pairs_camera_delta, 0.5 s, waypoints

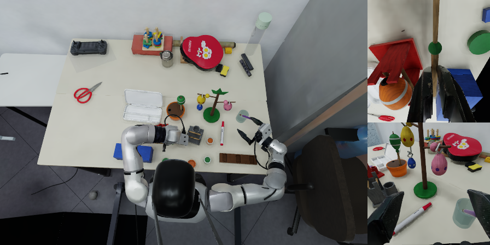R 281 10 908, -66 -62 42, 74 -63 25, 82. L -83 96 955, -18 34 92, -7 93 -36, 7. Camera 1004, 0 -35 -94

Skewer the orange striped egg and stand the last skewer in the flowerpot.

R: position x=+0 y=+0 z=+0 rotation rx=-0.1 ry=+0.0 rz=+0.0 grip=+1 | L: position x=-167 y=-16 z=-15 rotation rx=-3.1 ry=-2.9 rz=-3.9 grip=-7
